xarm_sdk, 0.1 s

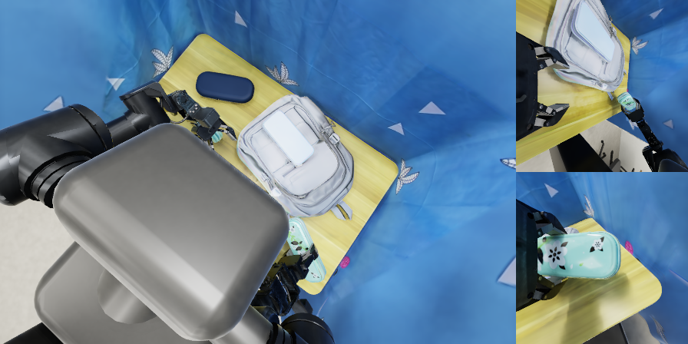R 117 -263 87, 67 -11 -73, -65 39 -66, 79. L 210 153 136, -4 -77 -63, -100 -3 9, 71. Camera 138 -40 893, 10 8 -99, 64 -77 0
right.set_servo_cartesian([117.3, -263.3, 86.6, -138.1, 10.9, -111.5])
right.set_gripper_position(630)
left.set_servo_cartesian([210.1, 153.2, 136.5, 171.7, -50.1, -81.8])
left.set_gripper_position(569)

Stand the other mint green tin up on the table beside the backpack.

right.set_servo_cartesian([120.4, -257.8, 87.5, -135.2, 10.3, -108.5])
right.set_gripper_position(477)
left.set_servo_cartesian([206.6, 130.1, 138.6, 170.5, -51.4, -80.9])
left.set_gripper_position(578)
